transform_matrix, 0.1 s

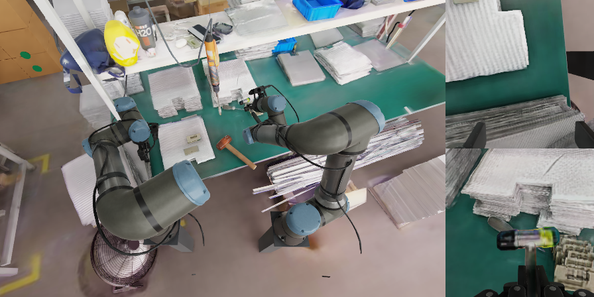R 652 -132 164, 64 31 -70, 44 -90 1, 13. L 309 389 175, -18 -3 -98, -96 -21 18, 87. Camera -192 -1 1055, 52 2 -85, 1 -100 -1
right matrix: 0.630 0.441 0.639 0.652 0.314 -0.897 0.310 -0.132 0.710 0.006 -0.704 0.164; gripper: 0.013
left matrix: 0.208 -0.962 -0.176 0.309 -0.978 -0.205 -0.034 0.389 -0.004 0.180 -0.984 0.175; gripper: 0.087

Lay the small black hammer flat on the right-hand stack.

right matrix: 0.631 0.441 0.638 0.705 0.315 -0.897 0.309 -0.114 0.709 0.006 -0.705 0.167; gripper: 0.000
left matrix: 0.206 -0.962 -0.178 0.309 -0.978 -0.204 -0.033 0.389 -0.004 0.181 -0.983 0.175
